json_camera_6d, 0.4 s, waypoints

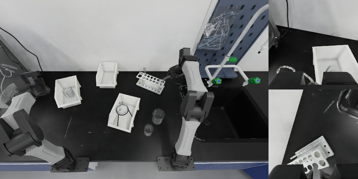R 237 -89 869, 0 14 99, 40 91 -13, 12. L -563 4 825, -18 -32 93, 97 -20 11, 5. Camera 812, 0 -62 -78
{"right": {"position": [0.237, -0.089, 0.869], "rotation": [0.918, -0.393, 0.058, 0.397, 0.908, -0.131], "gripper": 0.012}, "left": {"position": [-0.563, 0.004, 0.825], "rotation": [-0.152, -0.924, -0.351, 0.972, -0.204, 0.115], "gripper": 0.005}}

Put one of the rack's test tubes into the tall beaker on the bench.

{"right": {"position": [0.268, -0.108, 0.813], "rotation": [0.842, -0.538, -0.029, 0.537, 0.843, -0.043], "gripper": 0.000}, "left": {"position": [-0.411, -0.062, 0.828], "rotation": [-0.081, -0.952, -0.295, 0.996, -0.063, -0.070], "gripper": 0.000}}
